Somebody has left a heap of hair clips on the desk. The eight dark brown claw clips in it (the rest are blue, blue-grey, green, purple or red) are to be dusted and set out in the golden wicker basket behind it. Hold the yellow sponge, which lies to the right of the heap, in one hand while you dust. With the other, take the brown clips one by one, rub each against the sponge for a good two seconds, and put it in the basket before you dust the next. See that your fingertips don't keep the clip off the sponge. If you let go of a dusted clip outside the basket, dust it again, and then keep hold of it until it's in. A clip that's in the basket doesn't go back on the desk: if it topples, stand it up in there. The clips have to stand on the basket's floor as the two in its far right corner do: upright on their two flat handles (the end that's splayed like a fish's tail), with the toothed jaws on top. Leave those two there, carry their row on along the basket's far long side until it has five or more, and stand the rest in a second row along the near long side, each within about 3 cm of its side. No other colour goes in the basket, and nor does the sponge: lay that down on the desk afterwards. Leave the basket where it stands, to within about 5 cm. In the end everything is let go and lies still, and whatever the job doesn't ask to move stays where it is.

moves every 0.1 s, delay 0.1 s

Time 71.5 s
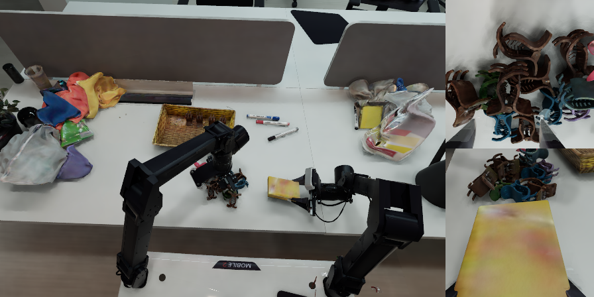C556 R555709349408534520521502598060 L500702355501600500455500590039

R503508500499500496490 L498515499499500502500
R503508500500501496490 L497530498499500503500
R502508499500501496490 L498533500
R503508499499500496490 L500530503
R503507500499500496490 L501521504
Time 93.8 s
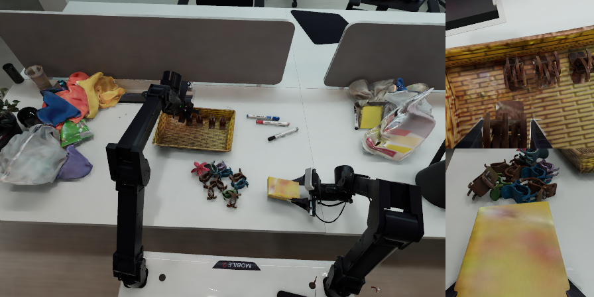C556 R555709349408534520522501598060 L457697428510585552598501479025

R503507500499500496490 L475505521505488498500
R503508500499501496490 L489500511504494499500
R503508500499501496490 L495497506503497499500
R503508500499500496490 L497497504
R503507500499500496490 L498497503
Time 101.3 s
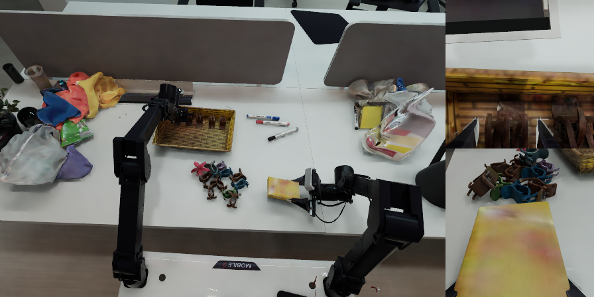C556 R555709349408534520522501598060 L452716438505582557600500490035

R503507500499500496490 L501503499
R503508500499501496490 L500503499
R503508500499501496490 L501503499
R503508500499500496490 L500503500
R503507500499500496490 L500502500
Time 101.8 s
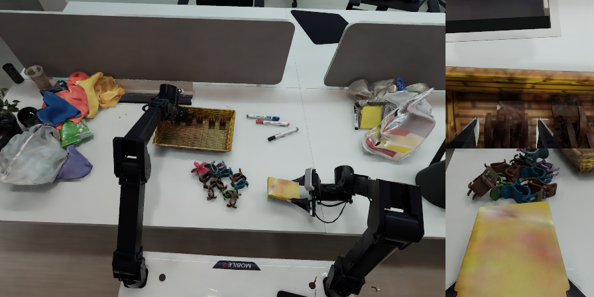C556 R555709349408534520522501598060 L452716438505582557600500490035

R503507500499500496490 L501502500
R503508500499500496490 L501502500
R503508500499500496490 L500502500
R503508500499501496490 L501487495
R503508500498501496490 L501472490
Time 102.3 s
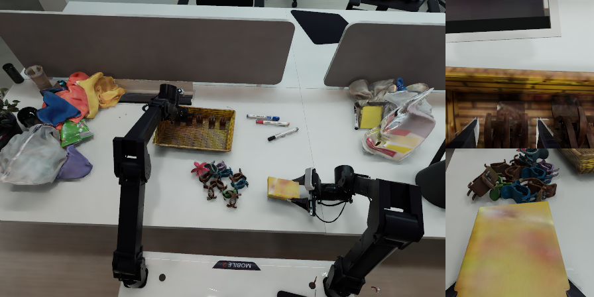C556 R555709349408534520521501598060 L452716437505582557600500490035

R503507500498500496490 L505460481498508505500
R503507500499500496490 L510453476498515510500
R503508500499500496490 L518464464494527518505
R503508499499500496490 L522476454491535524505
R503508499499500496490 L524488449490540526500
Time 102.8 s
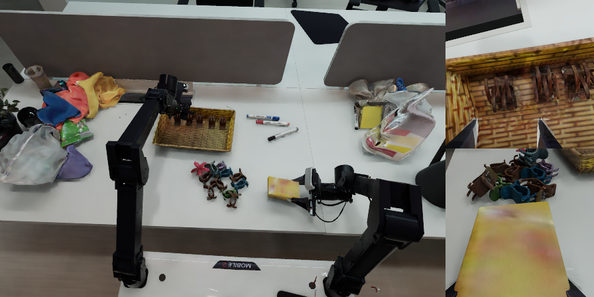C556 R555709349408534520521501598060 L458698425506586551592516463039

R503508499499501496490 L523496447490541526500
R503508500499501496490 L522500448491542524500
R503508500499501496490 L522500449491543522500
R503507500499500496490 L523499451491544520500
R503507500499500496490 L522500450490545520500
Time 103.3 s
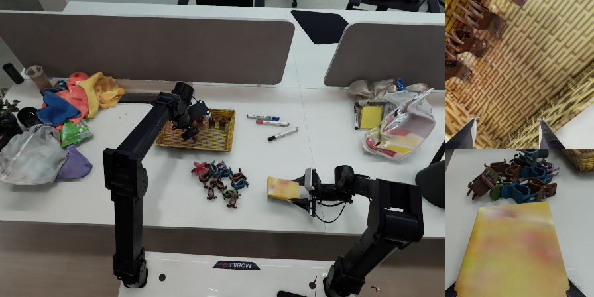C556 R555709349408534520522501598060 L467696404504592538548531418039

R503507500499500496490 L522501450490545518500
R503507500499500496490 L521501450490546517500
R503507500499500496490 L521501451490546515500
R503508500499501496490 L521501451490547514500
R503508500499501496490 L520501451490547512500
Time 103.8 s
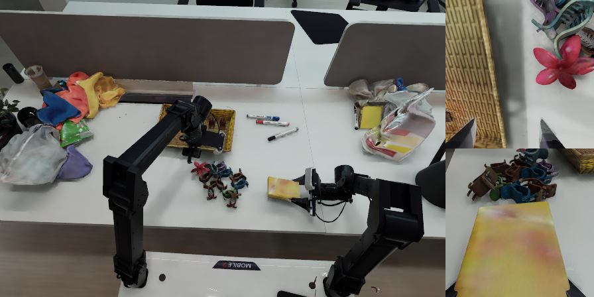C556 R555709349408534520521501598060 L478696382502597523476523406039

R503508500499500496490 L519502451490547511500
R503507500499500496490 L518509453489547509500
R503507500499500496490 L518516455488548507500
R503508499499500496490 L516525460489546505500
R503508499499500496490 L515531463490545504500
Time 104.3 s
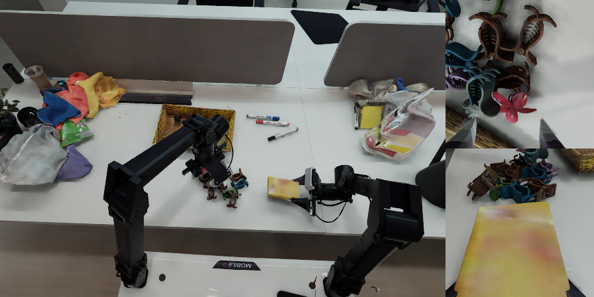C556 R555709349408534520521501598060 L487701359500600506413503450039

R503508500499501496490 L511526474492534502500
R503508500498501496490 L508518482494524501500
R503508500499501496490 L503509490496512500500
R503507500499500496490 L500506493497506501500
R503507500499500496490 L500503495497502501500
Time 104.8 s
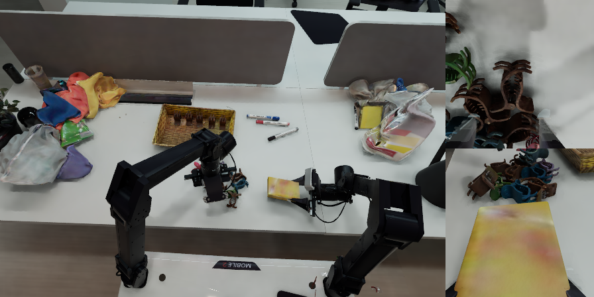C556 R555709349408534520522501598060 L490708353500600501402500481039

R503507500499500496490 L499502495497502501500
R503507500499500496490 L499502495497501501500
R503507500499500496490 L499502496
R503508500499500496490 L499502496
R503508499499501496490 L499502495
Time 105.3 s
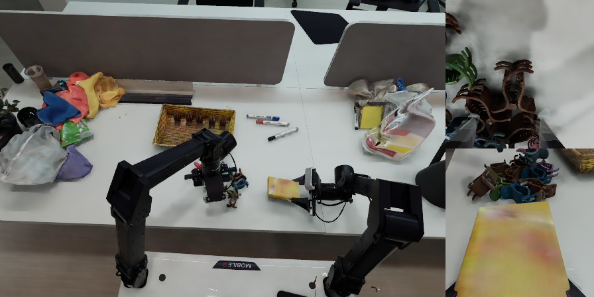C556 R555709349408534520521501598060 L490708353500600501402500481039

R503508500499501496490 L498502495
R503508500499500496490 L498502495
R503507500499500496490 L498502495
R503507500499500496490 L498502495
R503508500499501496490 L499502495
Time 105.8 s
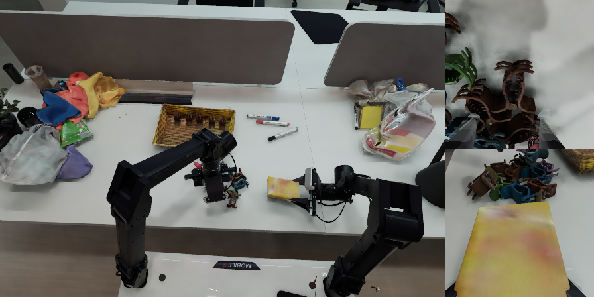C556 R555709349408534520521501598060 L490708353500600501402500481039

R503507500499501496490 L499502496
R503507500499500496490 L499501497
R503507500499500496490 L499501498
R503507500499500496490 L499501498
R503508499499500496490 L500501498
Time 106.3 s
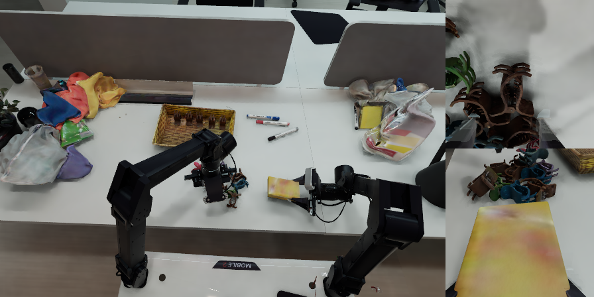C556 R555709349408534520521501598060 L490708352499600499402499482039

R503508499499500496490 L500501498
R503508500499501496490 L499500498
R503508500498501496490 L499501498
R503508500499500496490 L499501498
R503507500499500496490
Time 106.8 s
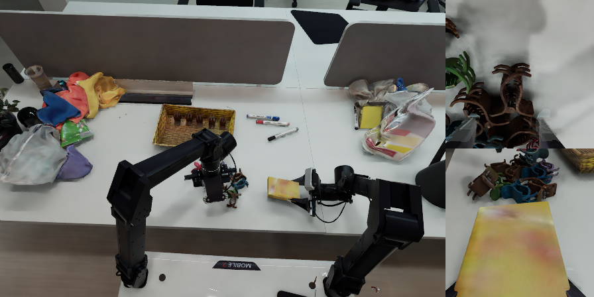C556 R555709349408534520522501598060 L490708352499600499402499482039

R503507500499500496490
R503508500499501496490
R503508500499501496490
R503508500499500496490
R503507500499500496490
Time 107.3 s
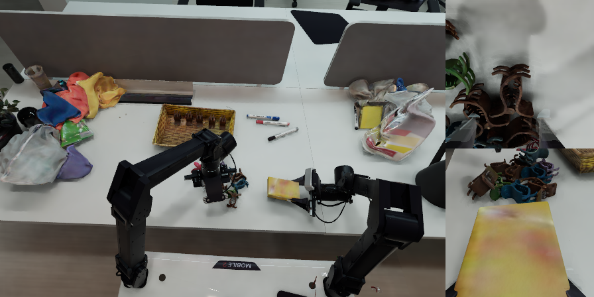C556 R555709349408534520522501598060 L490708352499600499402499482039

R503507500499500496490
R503507500499500496490
R503508500499500496490
R503508500499501496490
R503508499499501496490
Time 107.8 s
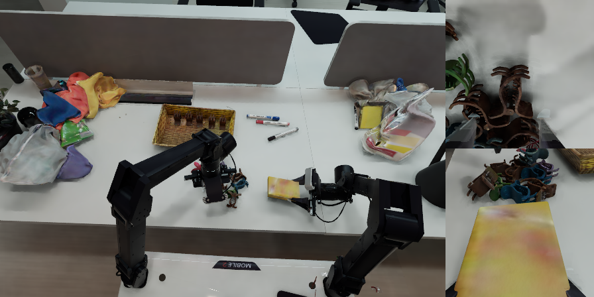C556 R555709349408534520521501598060 L490708352499600499402499482039

R503508499499500496490
R503507500499500496490
R503507500499500496490
R503507500498501496490
R503507500499501496490
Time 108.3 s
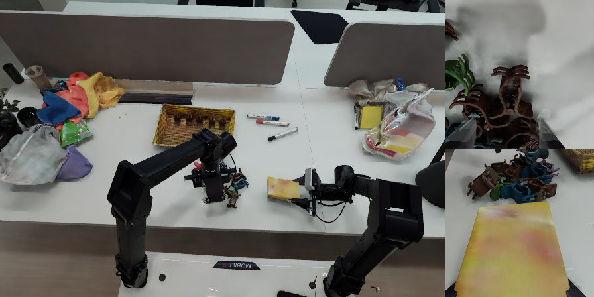C556 R555709349408534520521501598060 L490708352499600499402499482039

R503508500499500496490 L500515500
R503507500499500496490 L500530500
R503507500499500496490 L501533501
R503508500499500496490 L502528504
R503508500499500496490 L502518504
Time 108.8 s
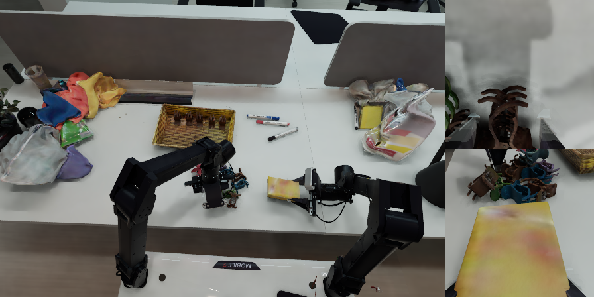C556 R555709349408534520521501598060 L489719351498600497402498482039

R503508500499501496490 L502511504
R503507500499501496490 L502504503
R503507500499500496490 L501501502
R503507500499500496490 L501500501501500500495
R503507500499500496490 L501500501501500500495
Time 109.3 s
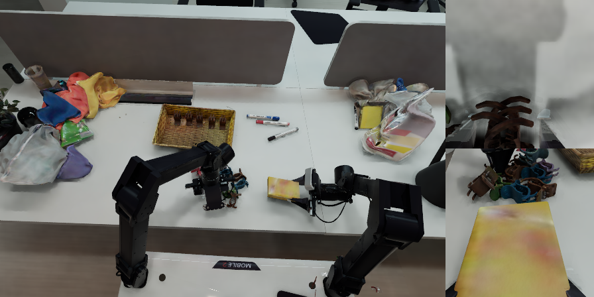C556 R555709349408534520521501598060 L489722351499600498402498482039

R503508500499500496490 L501500501501500500493
R503508500499501496490 L501500501501500500493
R503508500499501496490 L501499502501500500493
R503508500499500496490
R503507500499500496490
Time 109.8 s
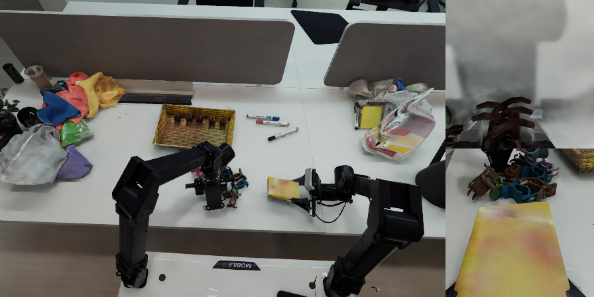C556 R555709349408534520522501598060 L489722351499600498402498482027

R503507500499500496490
R503508499499500496490
R503508499499500496490
R503507500499501496490 L500500500500500500495
R503507500498501496490 L500500500500500500495
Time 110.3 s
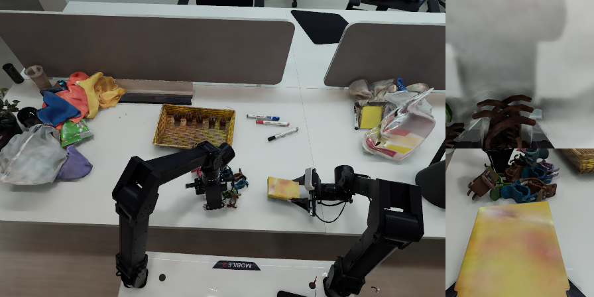C556 R555709349408534520521501598060 L489722352499600499402498482025

R503508500499501496490 L500500500500500500493
R503507500499500496490 L500500500500500500493
R503507500499500496490 L500500500500500500493
R503507500499500496490 L500500500500500500493
R503508500499500496490 L500500500500500500495
